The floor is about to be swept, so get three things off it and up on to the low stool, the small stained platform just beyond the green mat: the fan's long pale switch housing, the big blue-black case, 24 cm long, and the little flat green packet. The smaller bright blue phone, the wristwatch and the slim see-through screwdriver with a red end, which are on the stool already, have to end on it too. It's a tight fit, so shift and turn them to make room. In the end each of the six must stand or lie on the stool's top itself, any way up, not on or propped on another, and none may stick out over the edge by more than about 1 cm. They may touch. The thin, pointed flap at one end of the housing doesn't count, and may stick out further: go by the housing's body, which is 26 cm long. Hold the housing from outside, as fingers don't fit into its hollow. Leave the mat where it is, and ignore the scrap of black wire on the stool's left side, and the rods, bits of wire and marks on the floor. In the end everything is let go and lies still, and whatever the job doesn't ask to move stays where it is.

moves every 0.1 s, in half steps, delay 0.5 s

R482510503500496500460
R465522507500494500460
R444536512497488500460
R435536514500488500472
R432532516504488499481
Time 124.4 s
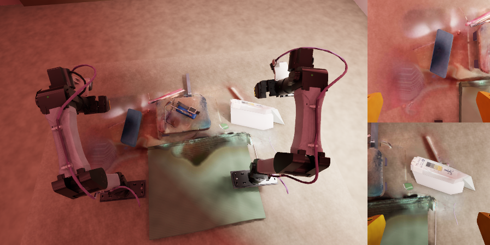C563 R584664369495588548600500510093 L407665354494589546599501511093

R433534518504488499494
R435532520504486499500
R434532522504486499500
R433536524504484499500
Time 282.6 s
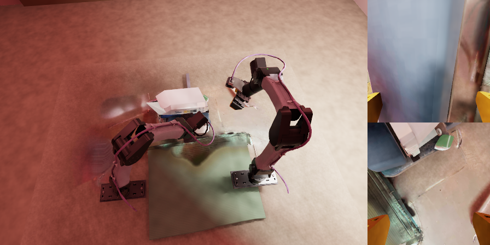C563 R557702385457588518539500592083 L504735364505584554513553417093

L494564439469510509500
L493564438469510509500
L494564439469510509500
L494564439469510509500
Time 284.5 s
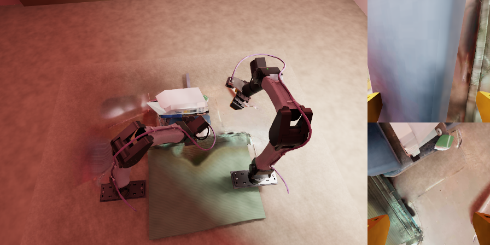C563 R557702385457588518539500592083 L506735360507583555514554417093

L484562439468508511500
L484564439468510511500
L482562440468510511500
L483556448468510511500
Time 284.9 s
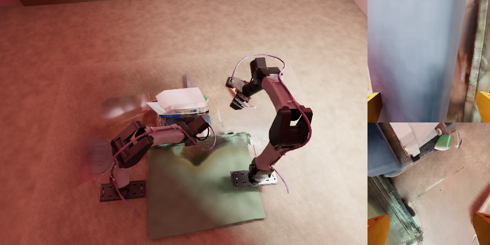C563 R557702385457588518539500592083 L506735359507583555514554417093

L482550456470508510500
L482540463470510510500
L483530470470510510500
L482518476470510510500
L482508483472508509500
L486498488474506509500
L488486497480506507500
L490476503482504506500
L491468512485502504500
L491464524484502502500
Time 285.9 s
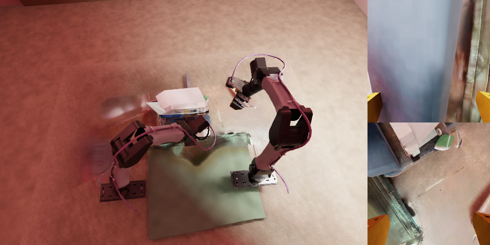C563 R557702385457588518539500592083 L506734358507586550512549414093

L496458541484502499500
L500460560489500496500
L504464568494498495500
L504468562498500494500
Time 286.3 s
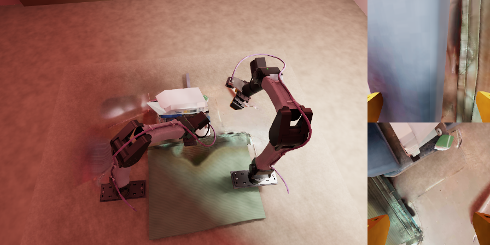C563 R557702385457588518539500592083 L505732355505591540508540409093

L505474554
L505476556504502495500
L507474562502500493500
L508474567505500494500
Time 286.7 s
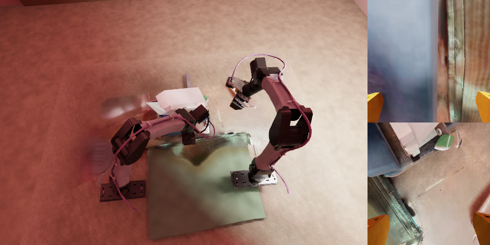C563 R557702385457588518539500592083 L503729356505596526507526404092

L506478564508498494500
L505480559511500494500
L508480557512500493500
L509480558515500494500
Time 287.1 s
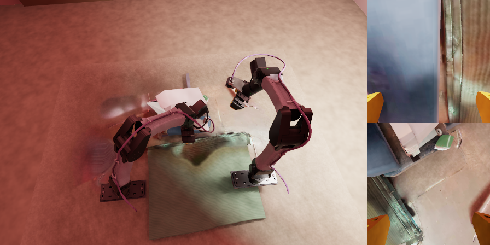C563 R557702385457588518539500592083 L503729356504598518506518402092

L509478558518498494500
L509478558518498494500
L509478558518498494500
L509480558518498494500
